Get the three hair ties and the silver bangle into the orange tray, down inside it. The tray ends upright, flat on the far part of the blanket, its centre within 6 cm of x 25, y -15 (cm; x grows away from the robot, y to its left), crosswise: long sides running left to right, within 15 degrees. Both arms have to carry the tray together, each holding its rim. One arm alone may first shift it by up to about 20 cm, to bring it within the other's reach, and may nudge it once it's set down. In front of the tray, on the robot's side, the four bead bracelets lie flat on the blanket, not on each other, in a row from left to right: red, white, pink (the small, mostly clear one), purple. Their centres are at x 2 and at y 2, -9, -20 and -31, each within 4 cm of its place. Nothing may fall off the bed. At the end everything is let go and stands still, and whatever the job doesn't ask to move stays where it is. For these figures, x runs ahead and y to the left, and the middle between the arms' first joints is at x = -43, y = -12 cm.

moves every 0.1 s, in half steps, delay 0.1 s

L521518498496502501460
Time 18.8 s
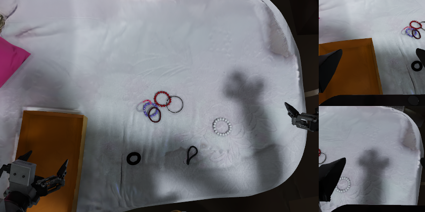C570 R590705332472556578595502532099e629662185 L425710294518558579598499479099e430662146

L541536498491504504460
L557542499489506504460
L561542500489506504460e462496515
L562544498487506502471e455496520
L544530496492506500484
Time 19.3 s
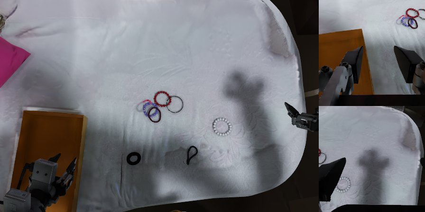C570 R590705332472556578595502532099e629662185 L436720293518566573597501476039e426663148

L541530500493506503500
L549540499489506504500
L560548497487506504500e463520534
L539530499493504503500e462506527
L542532496491506502500
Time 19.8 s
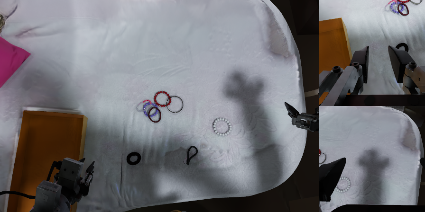C570 R590705332472556578595502532099e629662185 L448730293519572566596501472029e418666155

L547542497489506504500
L557548499489506504500
L539534499491504502500
L537536497491506504500e411490583
L545544499489506504500
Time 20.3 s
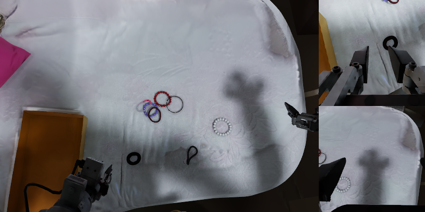C570 R590705332472556578595502532099e629662185 L458738292519578560595501468029e407668165

L553552500487508506500
L535536501491506504500e457510585
L527538507493506505500
L531546508491504504500
L528546512491504504500e484520584
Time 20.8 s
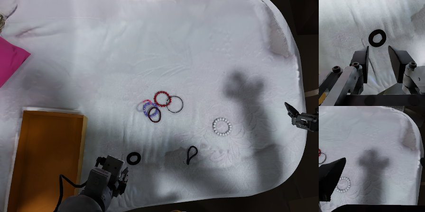C570 R590705332472556578595502532099e629662185 L469750292519584551593501464029e393671189

L520538510493504505500
L513528509495504503500
L511524506e497506538
L507520507498502502500e492502539
L500518508497502504500
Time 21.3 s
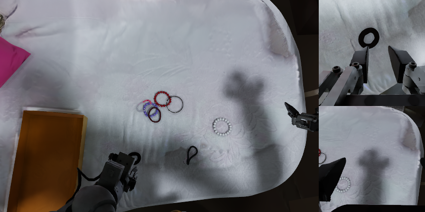C570 R590705332472556578595502532099e629662185 L474758294519587546592500461029e391675203

L500514508
L503514507498500502500e494498533
L505514505e488492540
L498510510498502502500
L499512504
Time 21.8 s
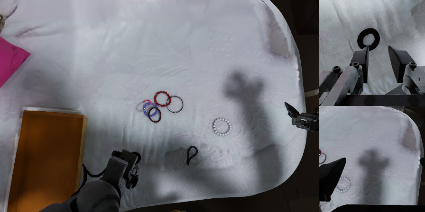C570 R590705332472556578595502532099e629662185 L475761296518588544592501461029e390675210

L499508504
L502504500e495496515
Le493494515
L497498504
hold
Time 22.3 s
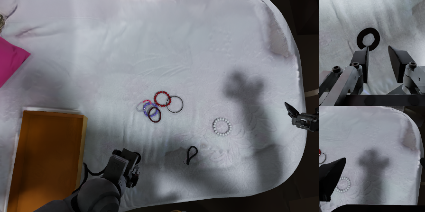C570 R590705332472556578595502532099e629662185 L475762296518588543592500460029e390675213

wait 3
L504524509
L509546516500504500500
L512558521e513516539
L508558522e512514545
L506548522
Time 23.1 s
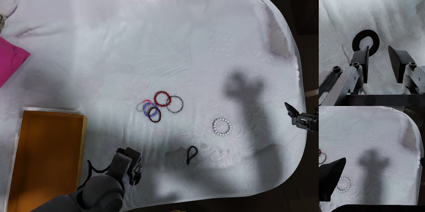C570 R590705332472556578595502532099e629662185 L477771299519588543591500459029e392677217

L505542517
L504524511
L501510504e501498516
L502502500500502500471e495494513
L497500504502502502471
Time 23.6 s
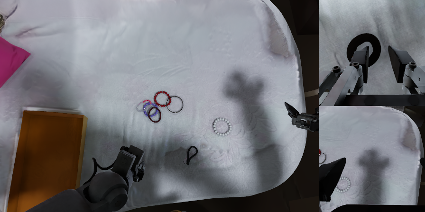C570 R590705332472556578595502532099e629662185 L479777302519588543591500458024e394679222

L498500502500500502482
hold
hold
hold
L502482500
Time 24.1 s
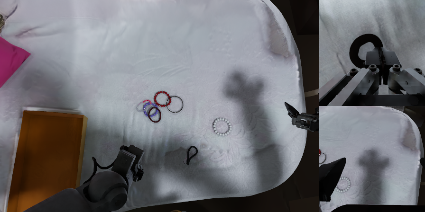C570 R590705332472556578595502532099e629662185 L478777302518589542591501458004e393679223

L500464500
L500432502
L500412502e468460518
L506408503e468458526
L505416505
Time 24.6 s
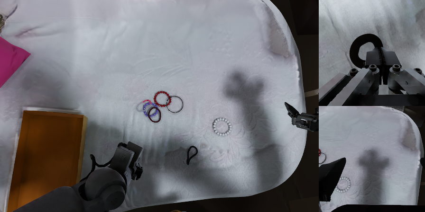C570 R590705332472556578595502532099e629662185 L478766301518589542591501459004e390675224

L504452499
L502480502
hold
hold
hold
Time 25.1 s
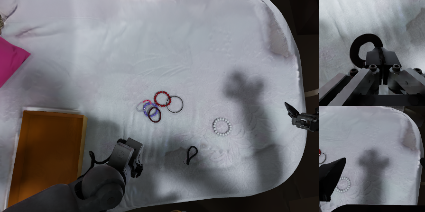C570 R590705332472556578595502532099e629662185 L479756302519589542591501458004e388671226

hold
hold
hold
L475498491
L452494485502500498498
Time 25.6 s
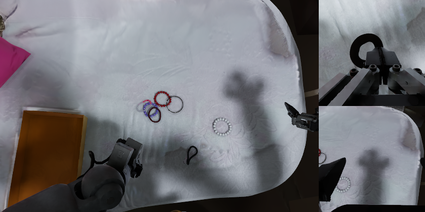C570 R590705332472556578595502532099e629662185 L478756302518589542591501458004e388671226

L435492477
L436492471500498498498e457420481
L434492473e461418482
L459494482
L461496482502500500498
